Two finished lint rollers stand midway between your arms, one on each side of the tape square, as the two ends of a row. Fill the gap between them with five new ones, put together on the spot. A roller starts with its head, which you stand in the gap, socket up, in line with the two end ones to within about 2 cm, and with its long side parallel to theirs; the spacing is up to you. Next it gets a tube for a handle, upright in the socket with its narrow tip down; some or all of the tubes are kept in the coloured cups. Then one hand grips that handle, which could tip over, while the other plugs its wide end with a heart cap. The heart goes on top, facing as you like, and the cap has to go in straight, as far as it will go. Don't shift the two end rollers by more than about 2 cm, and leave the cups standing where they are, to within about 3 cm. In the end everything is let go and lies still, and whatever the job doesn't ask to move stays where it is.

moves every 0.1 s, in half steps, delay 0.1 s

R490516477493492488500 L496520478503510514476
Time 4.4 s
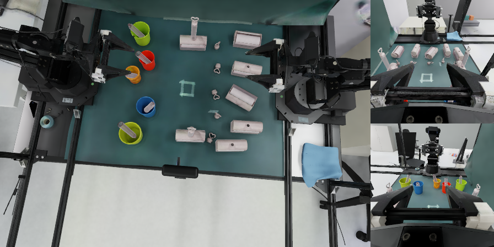C579 R549652323400503507507498600066 L463659327598514490489499401066

R478532454486484475500 L493536454506518528476
R473542432481478467500 L487544441509526533486
R474538426481476465500 L483538437511528533500
R480538425481480463500 L477534442513528533500
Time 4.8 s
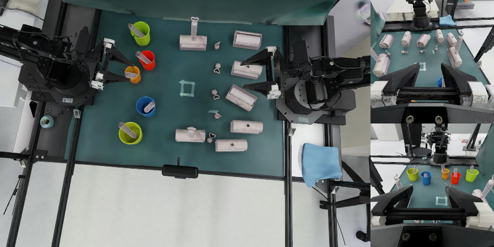C579 R545661314402521496497507600066 L460668318591534478477501403043

R482538425483480463500 L474532444512526531500
R488520447490488477500 L481514463508518519500
R494522446492490477500 L479514463507518517500
R495526440494488470500 L475516462510520521500
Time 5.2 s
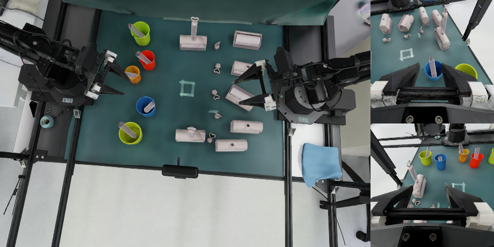C579 R544668305409539485492519598066 L456675311581551470464502407043

R496520448498488478500 L481510465507518515500
R502522446498490476500 L485512461509518517500
R503526440498492470500 L487518455514520521500
R504520448500490476500 L489512461511518517500
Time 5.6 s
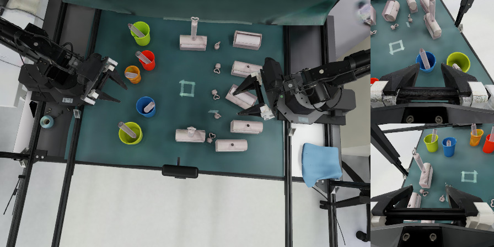C579 R544675296419555480491523597066 L451680304568564465453502412043

R510522445502492476500 L489516459511520517500
R514528443502494470500 L489518455513520519500
R512520447502492476500 L489514461511518515500
R516522449506496475500 L485514459513518515500
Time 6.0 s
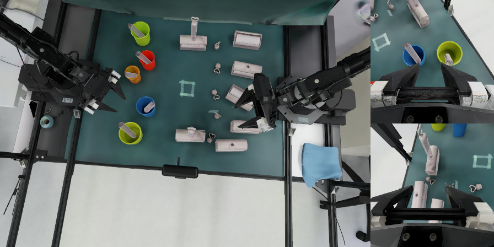C579 R547682287432570478491522597066 L448686297554576463442502419043

R524526444508500471500 L483520457517520517500
R520518448508496477500 L485514463513518513500
R521524454513498481500 L485512467513516513500
R523534456515502481500 L483514467515514513500
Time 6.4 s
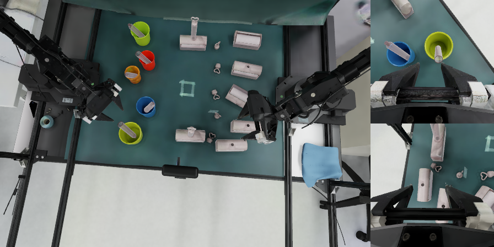C579 R550689280444581483497518598066 L445691292542584467434503425043

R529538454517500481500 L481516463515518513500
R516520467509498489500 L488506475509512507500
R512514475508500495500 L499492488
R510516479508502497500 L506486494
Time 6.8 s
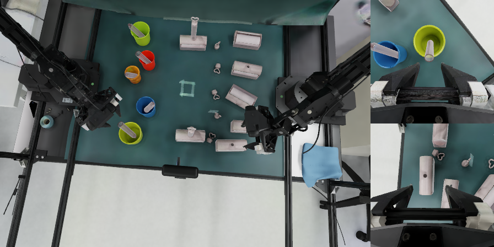C579 R554696275453588491501511599066 L442694288533590471429504430043

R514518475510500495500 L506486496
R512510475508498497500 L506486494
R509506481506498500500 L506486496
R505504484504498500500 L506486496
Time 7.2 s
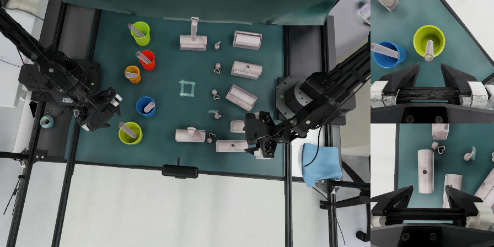C579 R557700273456590496502505600066 L442694288533589470429504430043

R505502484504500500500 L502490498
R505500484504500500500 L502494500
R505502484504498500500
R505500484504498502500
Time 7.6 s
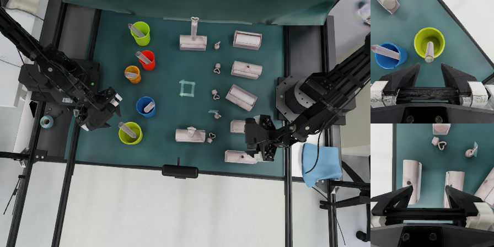C579 R559703271458591500502501600066 L442693288534589470428504430043

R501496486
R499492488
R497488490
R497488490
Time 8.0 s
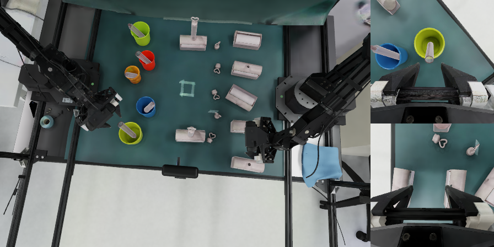C579 R559704271459591502503499600066 L442693288534589470428504431043

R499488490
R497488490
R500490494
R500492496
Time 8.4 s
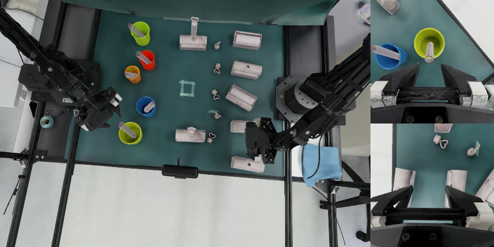C579 R559703270458591501502499600066 L442693288534589470428504431043

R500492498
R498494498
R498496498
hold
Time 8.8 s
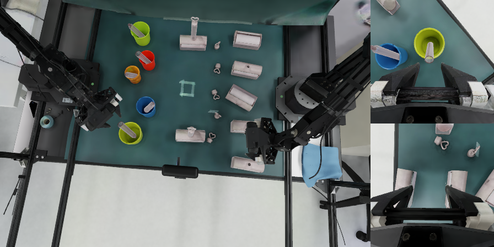C579 R559702270457590501502500600066 L442693288534589470428504431043

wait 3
R513500483500504498500 L510528493498500498500
R527502466500508496500 L519556489494502496500
R537504453500510496500 L523580488494502498500
R527506466502506498500 L514564497
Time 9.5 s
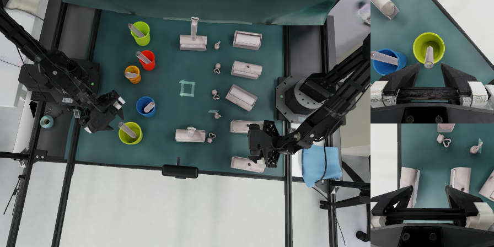C579 R562702265458591501507502600066 L446699285536586465427504432043

R529506464502510498500 L504538504
R531504460502512498500 L494520506
R537506455504510498500 L493516509
R524506470504506500500 L493514509
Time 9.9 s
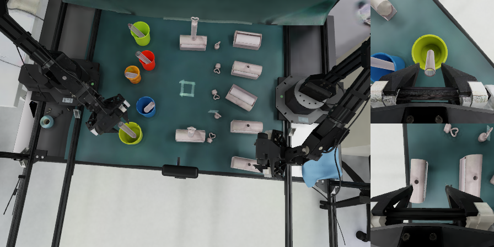C579 R567702258459591504513502599066 L447702284537586465427503432043

R520506478504506500500 L493514509
R517504481502506500500 L493514509
R518504479502506500500 L494512506
R517506483 L496508504
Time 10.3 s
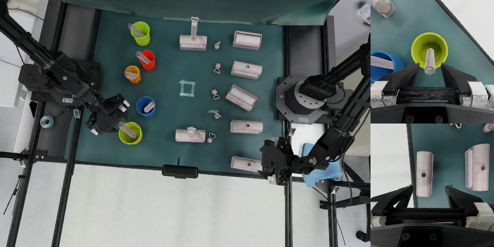C579 R570702253458591505517502599066 L446703285536587465427503431043

R513506487502504502500 L498502502
R511506487
R511504487504504500500
R511504487
